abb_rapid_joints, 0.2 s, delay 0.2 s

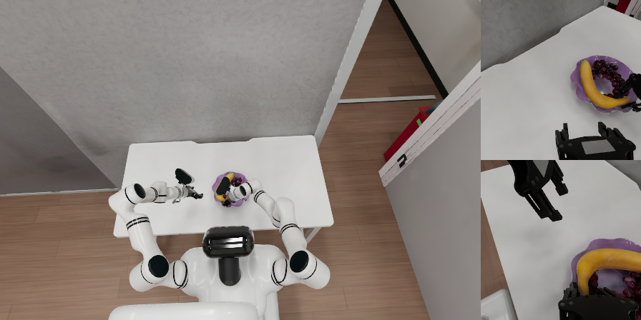R joints 72 119 -126 -25 75 45 -35, 426 46 84, 19 38 -91, 89 -45 1, 25. L joints -77 -70 24 -75 119 8 -58, 450 195 149, 40 -31 -86, -62 -78 0, 58. Camera -126 -43 1468, 50 0 -87, -2 -100 -1
T_ROB_R: MoveAbsJ [72.1,119.1,-126.2,-25.4,75.0,44.9,-35.0], vmax, fine, tool0;
T_ROB_R: g_MoveTo 24.7;
T_ROB_L: MoveAbsJ [-76.6,-69.7,24.4,-75.4,119.0,8.0,-57.7], vmax, fine, tool0;
T_ROB_L: g_MoveTo 58.3;

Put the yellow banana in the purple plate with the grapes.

T_ROB_R: MoveAbsJ [71.0,117.8,-127.2,-29.3,73.8,45.5,-32.3], vmax, fine, tool0;
T_ROB_R: g_MoveTo 25.7;
T_ROB_L: g_MoveTo 59.7;
